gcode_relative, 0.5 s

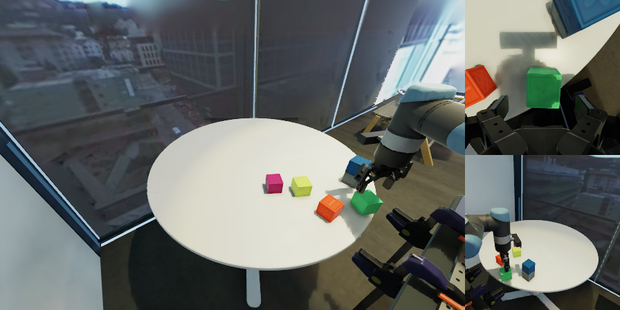R 353 -75 94, 0 0 -100, -44 -90 0, 84. Camera 275 490 505, 69 -45 -57, -57 -82 -4

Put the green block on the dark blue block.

G91 G1 X-0.4 Y-0.6 Z-50.6 A0.0 B0.0 C0.0 S84.6
